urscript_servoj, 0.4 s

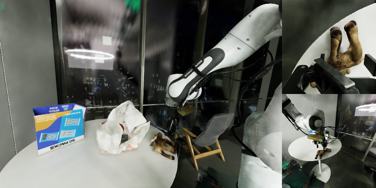R joints 10 -21 -25 -156 -11 139 -7, 378 -83 117, 2 1 -100, -4 100 1, 74. Camera 27 476 436, 74 -66 -14, -66 -75 4
servoj([0.1806, -0.3622, -0.4277, -2.7298, -0.1971, 2.4241, -0.1183])
rq_move(39)

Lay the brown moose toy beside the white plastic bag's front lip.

servoj([0.1517, -0.5197, -0.3610, -2.6315, -0.2344, 2.1731, -0.0644])
rq_move(0)
